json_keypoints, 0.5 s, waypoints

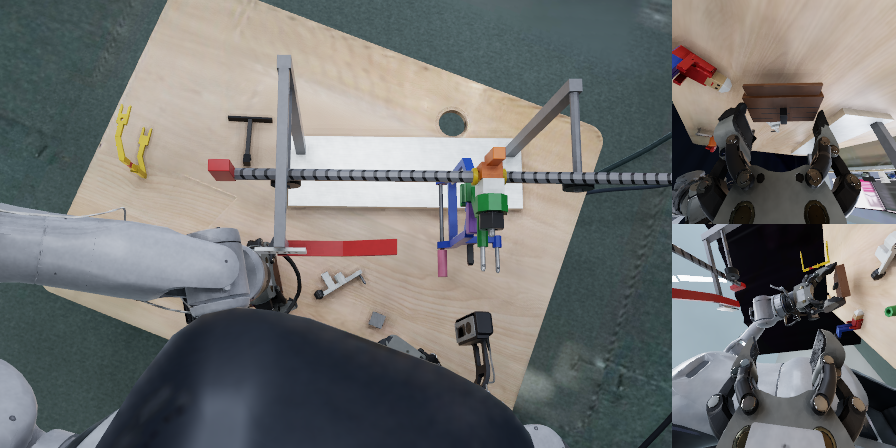R 195 -58 167, 28 96 8, -25 16 -95, 76. L 233 128 47, 12 -18 -98, 83 55 0, 85. Camera 193 9 1092, 15 6 -99, 37 -93 0
{"right": {"points": [161.5, -173.2, 156.6, 206.9, -65.9, 212.3, 182.6, -50.8, 121.1]}, "left": {"points": [218.2, 149.6, 164.0, 276.2, 157.0, 46.8, 188.8, 98.9, 46.8]}}

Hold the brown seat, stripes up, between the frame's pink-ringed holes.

{"right": {"points": [161.4, -173.3, 156.4, 206.9, -66.0, 212.2, 182.6, -50.9, 120.9]}, "left": {"points": [196.1, 148.5, 195.6, 252.2, 86.6, 103.5, 196.0, 56.2, 112.4]}}
